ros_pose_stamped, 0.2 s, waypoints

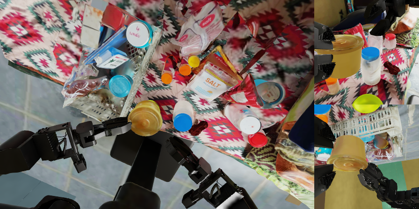R 290 -5 293, 21 92 -33, 19 30 94, 31. L 286 163 293, 40 -74 -54, -25 48 -84, 10. Camera 610 91 797, -39 0 -92, 37 -91 -16
right_pose: {position: {x: 0.2901, y: -0.0050, z: 0.2929}, orientation: {x: 0.137, y: 0.805, z: 0.576, w: 0.030}}
right_gripper: {position: 0.0314}
left_pose: {position: {x: 0.2857, y: 0.1627, z: 0.2934}, orientation: {x: -0.210, y: 0.852, z: -0.465, w: 0.118}}
left_gripper: {position: 0.0095}

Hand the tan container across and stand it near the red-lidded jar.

right_pose: {position: {x: 0.2901, y: -0.0051, z: 0.2929}, orientation: {x: 0.138, y: 0.805, z: 0.576, w: 0.029}}
right_gripper: {position: 0.0301}
left_pose: {position: {x: 0.2866, y: 0.1586, z: 0.2945}, orientation: {x: -0.209, y: 0.851, z: -0.466, w: 0.118}}
left_gripper: {position: 0.0000}
